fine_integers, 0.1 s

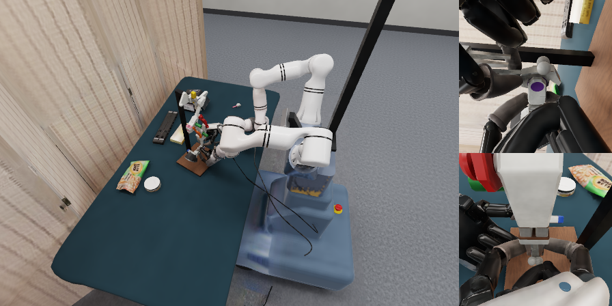R 467 -3 121, 34 79 -50, 92 -39 2, 14, tips 14 97 114, 4 114 148, -8 77 94, -25 82 78, -43 76 77. L 481 25 100, 99 -11 -1, -2 -7 -100, 15, tips 17 97 112, 44 112 140, 34 76 79, 51 74 70, 61 81 51. Camera 133 785 1053, 15 -63 -76, -97 -24 0
46720,-254,12122,-19374,-13026,-11341,1355,1413,9651,11358,449,11404,14800,-801,7742,9382,-2471,8159,7752,-4318,7557,7712,48114,2486,10024,-12169,12666,-13427,1527,1666,9676,11192,4386,11221,13951,3422,7560,7872,5095,7444,6980,6084,8050,5132

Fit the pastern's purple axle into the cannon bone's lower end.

46674,-210,12018,-19377,-13018,-11233,0,1410,9643,11387,449,11388,14793,-801,7742,9382,-2471,8160,7751,-4316,7559,7699,48148,2265,9731,-12954,12585,-14043,0,1678,9666,11223,4377,11133,13917,3418,7561,7865,5092,7444,6975,6084,8050,5131
